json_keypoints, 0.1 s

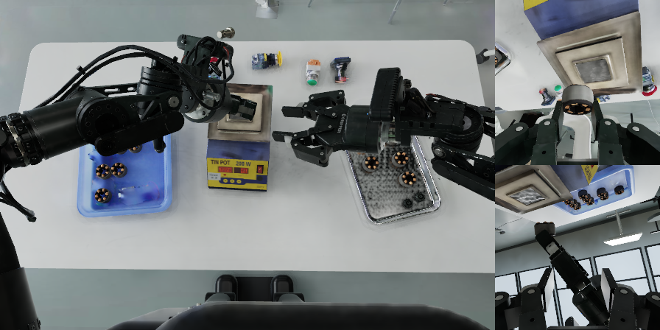R 382 -41 269, 22 89 -40, -93 32 19, 51. L 455 42 201, 38 -35 -86, 40 90 -18, 33. Camera 135 1 859, 28 3 -96, 2 -100 -3
{"right": {"points": [355.2, -147.7, 317.0, 414.7, -52.0, 262.7, 349.0, -29.6, 276.1]}, "left": {"points": [408.7, 83.4, 303.6, 465.4, 65.7, 196.0, 444.1, 17.9, 205.8]}}

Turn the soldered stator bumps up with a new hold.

{"right": {"points": [375.4, -140.4, 314.7, 435.2, -44.2, 261.5, 368.8, -22.3, 273.8]}, "left": {"points": [400.6, 87.5, 333.4, 447.5, 59.0, 224.7, 434.6, 21.2, 237.1]}}
